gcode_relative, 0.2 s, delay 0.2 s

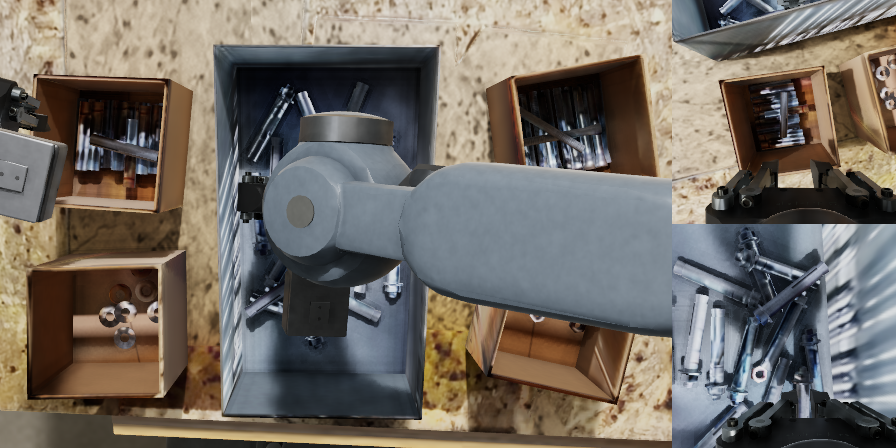R 364 55 25, 0 21 -98, 7 98 21, 12. L 408 232 167, 0 0 -100, -97 25 0, 30. Camera 394 -1 836, -7 0 -100, -1 -100 0

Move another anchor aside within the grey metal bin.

T1 G91 G1 X0.1 Y0.5 Z0.7 A-0.1 B-0.1 C-0.1 S26.7
T2 G91 G1 X0.0 Y0.0 Z0.0 A0.0 B0.0 C0.0 S30.2
